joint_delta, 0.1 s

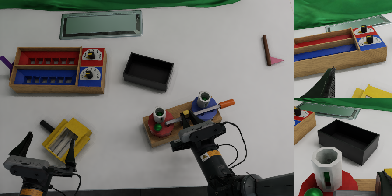R joints 72 90 -20 68 -62 -23, 240 -76 128, 91 28 -31, 29 -96 -1, 15. L joints -5 2 0 -3 15 12, 180 272 165, 96 -13 -23, -17 -97 -16, 100. Camera -13 15 858, 39 2 -92, -4 -100 -4

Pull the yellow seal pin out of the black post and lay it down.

R500464492521516454489
